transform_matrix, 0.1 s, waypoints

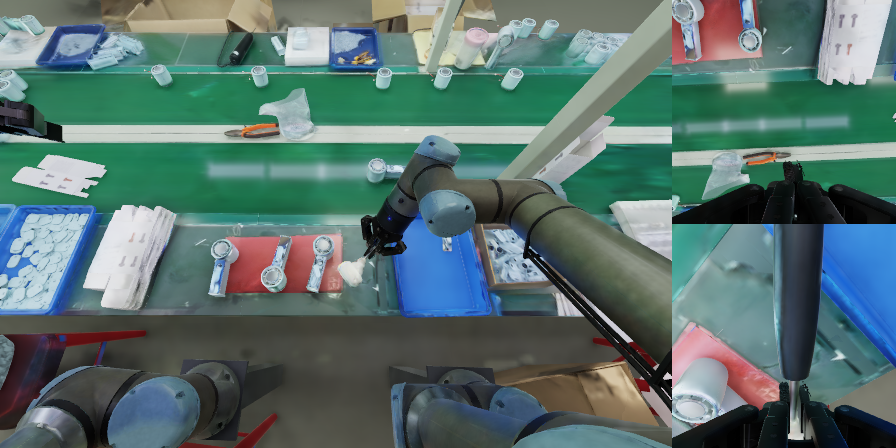R 341 -81 101, -35 32 -88, -67 -74 0, 9. L 379 417 475, 49 -1 -87, 4 100 1, 1. Camera 108 4 760, 43 1 -90, 3 -100 0
right matrix: 0.654 -0.673 -0.345 0.341 -0.594 -0.740 0.316 -0.081 -0.468 -0.001 -0.884 0.101; gripper: 0.009
left matrix: -0.873 0.038 0.486 0.379 0.036 0.999 -0.013 0.417 -0.486 0.007 -0.874 0.475; gripper: 0.001

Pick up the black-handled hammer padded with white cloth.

right matrix: 0.488 -0.834 -0.256 0.347 -0.737 -0.551 0.391 -0.086 -0.468 -0.002 -0.884 0.109; gripper: 0.000
left matrix: -0.873 0.038 0.486 0.378 0.036 0.999 -0.013 0.416 -0.486 0.006 -0.874 0.475; gripper: 0.000
